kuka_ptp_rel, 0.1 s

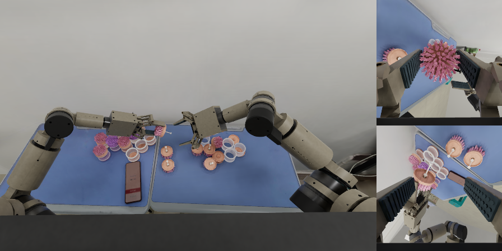R joints 146 -106 41 70 51 -70 -58, 444 31 182, 14 73 -67, -84 -28 -48, 69. L joints -107 -92 121 -105 -42 72 -53, 483 108 162, 24 -81 -53, 13 -52 85, 50. Base. Head 0 53. Camera 78 0 721, 60 -1 -80, -1 -100 0

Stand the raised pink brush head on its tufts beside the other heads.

R: PTP_REL {A1 0.28, A2 0.71, A3 -0.43, A4 0.55, A5 0.78, A6 0.55, A7 4.12}
R: GRIP(69.8)
L: PTP_REL {A1 0.24, A2 0.02, A3 -1.38, A4 1.99, A5 -4.10, A6 -1.79, A7 4.31}
L: GRIP(34.9)
